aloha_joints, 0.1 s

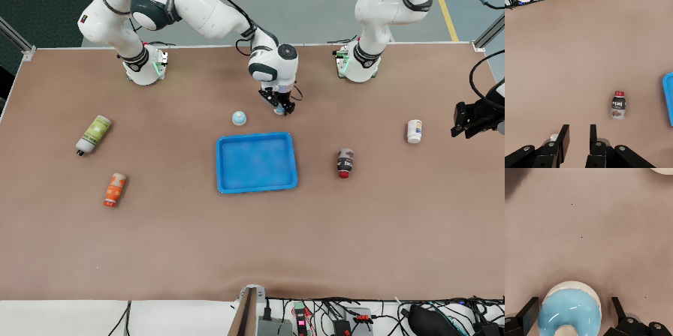R joints 62 46 12 -92 -14 137 125, 200 136 3, 0 -1 -100, -70 -72 1, 82. L joints -2 5 -1 -80 2 87 6, 587 512 503, 4 2 -100, -15 -99 -2, 26. Camera 864 33 1038, -33 -2 -94, 0 100 -2
[-0.037, 0.079, -0.016, -1.388, 0.026, 1.524, 0.103, 0.29, 1.080, 0.807, 0.216, -1.600, -0.239, 2.390, 2.186, 0.91]

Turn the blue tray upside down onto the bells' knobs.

[-0.037, 0.079, -0.016, -1.388, 0.026, 1.524, 0.103, 0.29, 1.079, 0.797, 0.217, -1.609, -0.239, 2.402, 2.187, 0.91]
